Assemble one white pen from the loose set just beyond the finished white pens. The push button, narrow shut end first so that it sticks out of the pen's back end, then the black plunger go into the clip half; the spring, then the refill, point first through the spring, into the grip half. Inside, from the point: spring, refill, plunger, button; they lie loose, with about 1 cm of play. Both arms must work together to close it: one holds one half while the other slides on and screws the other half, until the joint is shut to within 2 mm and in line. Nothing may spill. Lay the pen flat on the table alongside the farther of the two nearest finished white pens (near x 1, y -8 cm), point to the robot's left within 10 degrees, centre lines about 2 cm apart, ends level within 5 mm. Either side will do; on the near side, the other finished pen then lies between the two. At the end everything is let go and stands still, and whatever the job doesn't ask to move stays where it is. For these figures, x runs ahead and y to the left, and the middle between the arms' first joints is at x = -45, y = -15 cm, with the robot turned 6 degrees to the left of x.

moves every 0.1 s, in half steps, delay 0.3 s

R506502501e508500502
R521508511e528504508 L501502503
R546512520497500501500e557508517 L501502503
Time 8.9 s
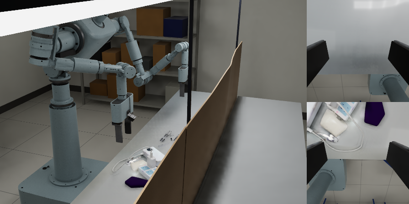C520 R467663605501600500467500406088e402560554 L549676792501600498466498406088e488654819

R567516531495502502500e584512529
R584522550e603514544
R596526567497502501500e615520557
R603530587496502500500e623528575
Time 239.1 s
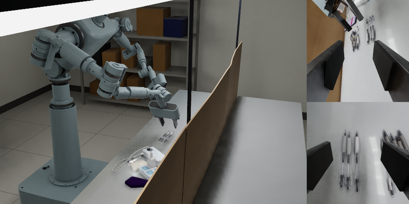C520 R523692704523583550591499459070e451604598 L513676751524543413444580524042e468622901

hold
hold
hold
hold
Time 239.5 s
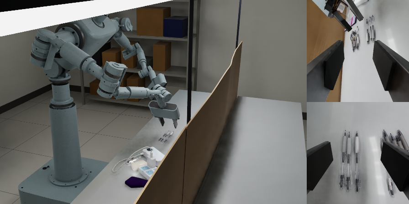C520 R523692704523583550591499459070e451604598 L513676751524543413444580524042e468622901

done
